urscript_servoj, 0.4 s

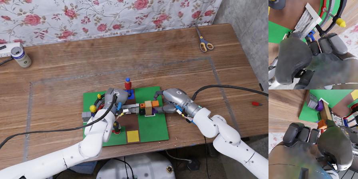R joints -71 -57 -12 -127 -19 -11 5, 475 -128 124, 9 47 -88, -99 11 -5, 24, tips -67 -148 224, -64 -182 227, -24 -140 128, -9 -151 127, 10 -155 115. L joints 12 51 81 -131 44 47 -29, 489 17 118, 0 1 -100, 100 -7 0, 11, tips -62 162 204, -62 182 206, -31 151 116, -11 156 108, 6 158 101. Camera 112 38 1037, 45 -8 -89, -17 -98 0
servoj([-1.2396, -0.9890, -0.2155, -2.2135, -0.3393, -0.1923, 0.0831]) # right
rq_move(192) # right
set_thumb([-0.067, -0.148, 0.224]) # right
set_index([-0.064, -0.182, 0.227]) # right
set_middle([-0.024, -0.140, 0.128]) # right
set_ring([-0.009, -0.151, 0.127]) # right
set_little([0.010, -0.155, 0.115]) # right
servoj([0.2064, 0.8866, 1.4051, -2.2832, 0.7669, 0.8282, -0.5123]) # left
rq_move(225) # left
set_thumb([-0.062, 0.162, 0.204]) # left
set_index([-0.062, 0.182, 0.206]) # left
set_middle([-0.031, 0.151, 0.116]) # left
set_ring([-0.011, 0.156, 0.108]) # left
set_little([0.006, 0.158, 0.101]) # left

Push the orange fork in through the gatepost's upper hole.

servoj([-1.2646, -0.9819, -0.1966, -2.1780, -0.3149, -0.1379, 0.0479]) # right
rq_move(226) # right
servoj([0.2064, 0.8866, 1.4051, -2.2832, 0.7669, 0.8262, -0.5116]) # left
rq_move(255) # left
set_thumb([-0.062, 0.162, 0.205]) # left
